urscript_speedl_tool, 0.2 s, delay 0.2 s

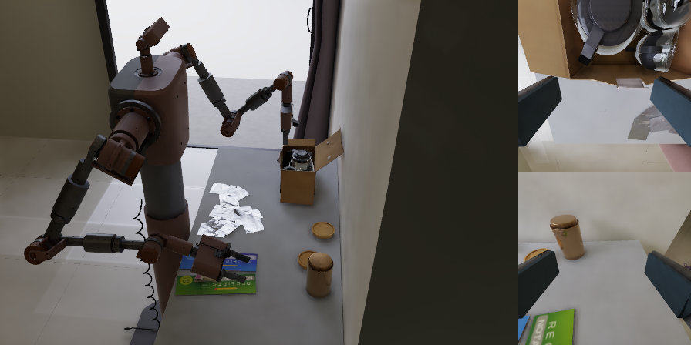R -49 1161 1156, 93 35 -11, -12 3 -99, 78. L 120 1152 1966, 1 100 -1, -9 -1 -100, 78. Camera 1356, 0 56 83, 100 0 0

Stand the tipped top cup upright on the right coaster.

speedl(in_tool([0.001, -0.003, 0.000, 0.00, 0.00, 0.00]), a=5) # right
rq_move(0) # right
speedl(in_tool([0.016, 0.026, 0.011, -0.09, 0.04, 0.70]), a=5) # left
rq_move(139) # left
